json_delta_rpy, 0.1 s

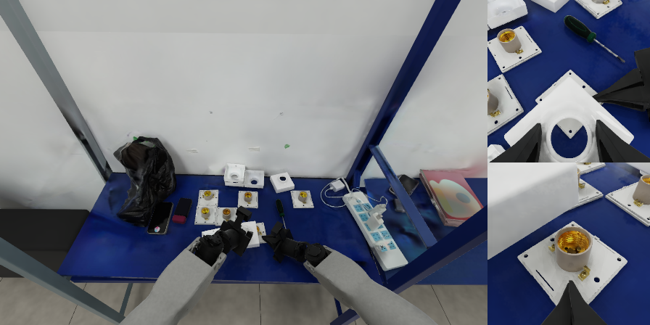R 574 -15 19, 50 74 -44, 83 -56 1, 0. L 553 59 111, 62 -45 -65, -58 -81 1, 46. Base. Camera 158 62 870, 69 1 -73, 2 -100 1

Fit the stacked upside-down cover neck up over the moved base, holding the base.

{"right": {"position": {"x": -0.9, "y": -0.8, "z": -2.1}, "rotation": {"roll": 0.2, "pitch": -0.1, "yaw": 0.3}}, "left": {"position": {"x": 7.9, "y": -4.1, "z": 0.3}, "rotation": {"roll": -0.4, "pitch": -0.5, "yaw": 0.0}, "grip": 0.00}}
